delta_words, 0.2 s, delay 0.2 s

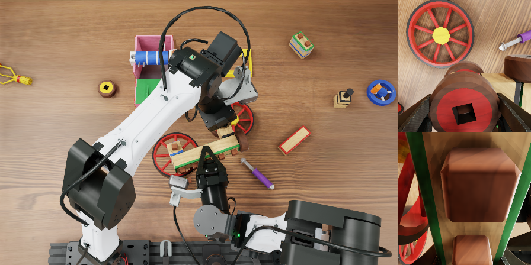R 13 765 205, -16 11 98, 0 -99 11, 31. L 46 741 291, 28 96 1, 39 -11 -92, 51. Camera 905, -1 95 32, 100 1 0

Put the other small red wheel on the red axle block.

R left 1 down 8 near 1 tipnear 1 ccw 1 close 31 L left 2 down 7 away 1 tipleft 1 close 41
